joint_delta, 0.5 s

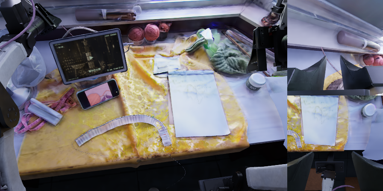R joints -11 85 111 -87 -6 -9, 275 -373 311, 50 1 -86, -1 -100 -2, 87. L joints -1 141 125 1 13 -28, 695 267 171, 93 -24 -27, -7 -86 51, 31. Camera 1 0 711, 49 -8 -87, -13 -99 2

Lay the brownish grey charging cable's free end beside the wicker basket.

L499569512529471424491
